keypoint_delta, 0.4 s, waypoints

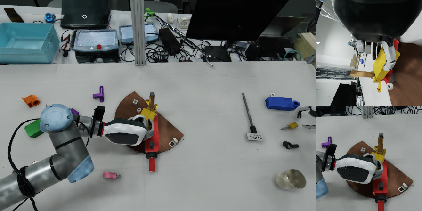R 798 796 394, -59 79 -17, -28 0 96, 39, tips -29 109 192, -30 162 193, -52 159 185, -19 106 114, -62 116 85. L -34 723 330, 20 86 47, -91 0 40, 63, tips -66 -92 182, -64 -173 186, -84 -159 173, -37 -102 119, -79 -117 77. Camera 844, 4 86 50, 100 -5 0

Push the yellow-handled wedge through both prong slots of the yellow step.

R483523496501499495498499504t500500500i500499500m500500500r500500500 L500500500543500481457500519t500500500i500501500r500500500
